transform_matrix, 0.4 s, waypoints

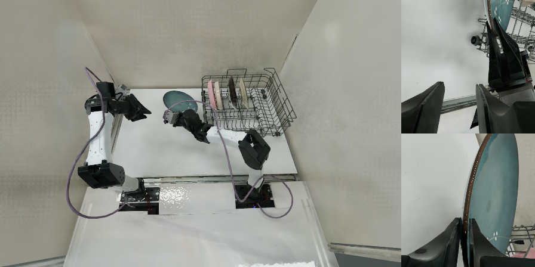R 391 99 210, 72 65 -25, 58 -35 74, 7. L 320 243 305, 55 -47 -69, 24 -70 67, 32. Camera -182 2 952, 51 -3 -86, -3 -100 2
right matrix: -0.386 0.575 0.721 0.391 0.677 -0.354 0.645 0.099 0.626 0.737 -0.253 0.210; gripper: 0.007
left matrix: 0.796 0.241 0.555 0.320 0.538 -0.702 -0.467 0.243 0.276 0.670 -0.688 0.305; gripper: 0.032

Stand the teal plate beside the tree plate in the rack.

right matrix: -0.416 0.542 0.730 0.395 0.617 -0.422 0.664 0.095 0.668 0.727 -0.159 0.255; gripper: 0.000
left matrix: 0.805 0.280 0.524 0.317 0.542 -0.707 -0.455 0.244 0.242 0.650 -0.720 0.298
